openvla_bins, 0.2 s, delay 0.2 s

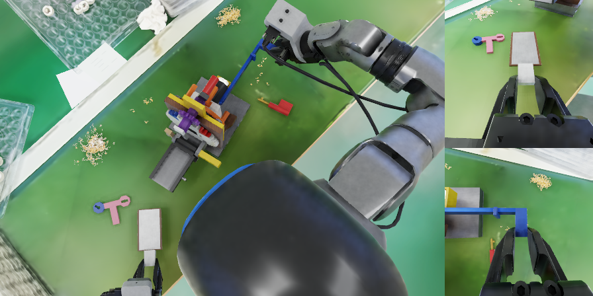R 106 -203 703, -49 -17 86, 54 -83 15, 16. L -146 235 694, -4 -70 71, 100 -2 3, 22. Camera 765, 0 -19 -98

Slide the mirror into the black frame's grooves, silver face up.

128 128 128 128 128 128 0 128 128 128 128 128 128 0
